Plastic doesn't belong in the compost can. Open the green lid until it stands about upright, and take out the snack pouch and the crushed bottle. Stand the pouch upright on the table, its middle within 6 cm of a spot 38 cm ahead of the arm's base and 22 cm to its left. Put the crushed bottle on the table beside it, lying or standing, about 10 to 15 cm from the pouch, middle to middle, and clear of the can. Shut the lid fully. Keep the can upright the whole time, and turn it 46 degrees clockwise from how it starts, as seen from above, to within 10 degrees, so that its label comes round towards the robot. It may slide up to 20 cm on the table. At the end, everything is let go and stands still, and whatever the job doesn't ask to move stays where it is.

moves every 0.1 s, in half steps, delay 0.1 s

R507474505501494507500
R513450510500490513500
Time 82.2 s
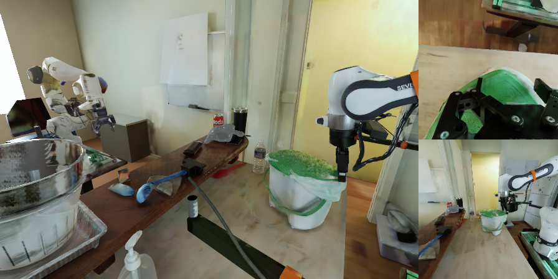C519 R611589407514599494452501412089e664499310

R522442521502482524500
R527446527500476534500
R531460531499472540500
R528472537500468544500
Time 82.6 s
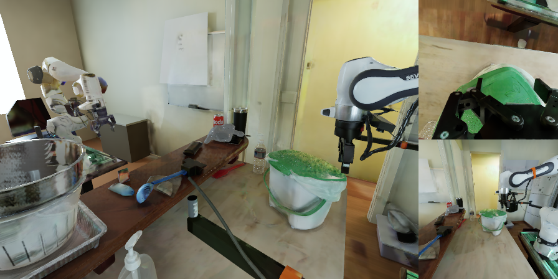C519 R614583411505600496459498409089e667500309

R523480543503466544500
R517482546503466544500
R507486533504476533500
R503486532504476530500
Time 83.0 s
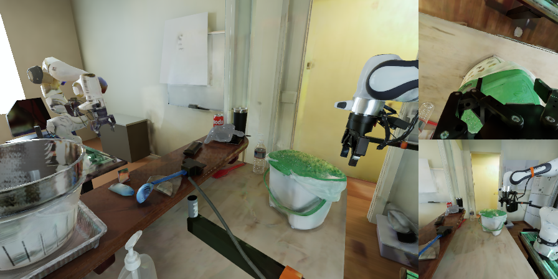C519 R620581417485599495474491404089e673502309

R500484531503478529500
R500484531503478529500
R500486526502484522500
R502490524502486519500
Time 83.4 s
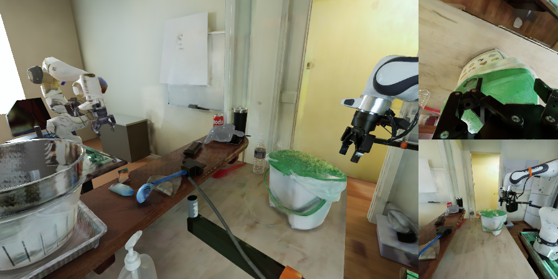C519 R622579421473596494484489402089e676502311

R498490523503486516500
R498492523501486517500
R499492524501486517500
R502492524501486517500
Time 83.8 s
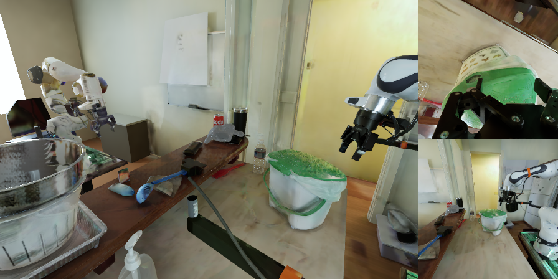C519 R622579423467594493490489401089e677503313

R502490524503486516500
R500490518502490512500
R497492513501492507500
R495494507499494506500
